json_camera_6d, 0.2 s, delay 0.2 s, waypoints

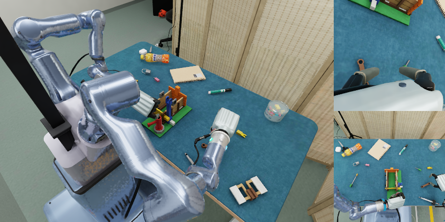R 202 47 795, -16 16 97, 47 -85 22, 34, tips -6 68 134, -4 125 141, -12 86 85, -30 85 81, -49 91 78. L -55 5 874, 51 29 81, 62 53 -58, 36, tips -8 66 135, -6 125 143, 5 86 86, 23 87 81, 41 93 79. Camera 780, 0 -68 -73
{"right": {"position": [0.202, 0.047, 0.795], "rotation": [-0.866, -0.496, -0.061, 0.473, -0.854, 0.218], "gripper": 0.034, "thumb": [-0.006, 0.068, 0.134], "index": [-0.004, 0.125, 0.141], "middle": [-0.012, 0.086, 0.085], "ring": [-0.030, 0.085, 0.081], "little": [-0.049, 0.091, 0.078]}, "left": {"position": [-0.055, 0.005, 0.874], "rotation": [0.595, -0.799, -0.089, 0.619, 0.526, -0.584], "gripper": 0.036, "thumb": [-0.008, 0.066, 0.135], "index": [-0.006, 0.125, 0.143], "middle": [0.005, 0.086, 0.086], "ring": [0.023, 0.087, 0.081], "little": [0.041, 0.093, 0.079]}}

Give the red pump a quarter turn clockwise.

{"right": {"position": [0.201, 0.047, 0.795], "rotation": [-0.862, -0.503, -0.063, 0.480, -0.850, 0.217], "gripper": 0.039, "thumb": [-0.006, 0.069, 0.134], "index": [-0.004, 0.124, 0.141], "middle": [-0.012, 0.086, 0.085], "ring": [-0.030, 0.085, 0.081], "little": [-0.049, 0.091, 0.078]}, "left": {"position": [-0.053, 0.032, 0.880], "rotation": [0.646, -0.737, -0.199, 0.531, 0.621, -0.577], "gripper": 0.042, "thumb": [-0.008, 0.066, 0.135], "index": [-0.006, 0.124, 0.142], "middle": [0.005, 0.086, 0.086], "ring": [0.023, 0.087, 0.081], "little": [0.041, 0.093, 0.079]}}
